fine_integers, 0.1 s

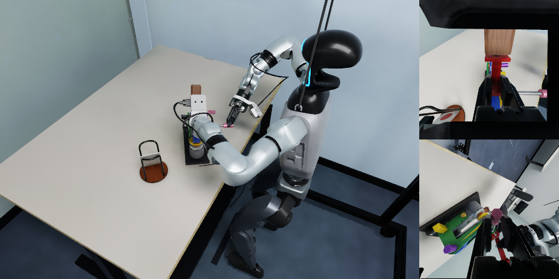R 224 41 143, 4 80 -60, -45 55 70, 16. L 325 102 187, 58 -68 -45, -78 -62 -9, 14. Camera -94 711 843, 35 -59 -73, -86 -52 1
22399,4116,14317,-5812,25532,12526,1601,32458,10230,18689,21191,-10990,13610,1391

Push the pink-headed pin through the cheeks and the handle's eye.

22376,4109,14301,-5817,25542,12529,0,32622,10399,18095,21159,-10435,13113,0
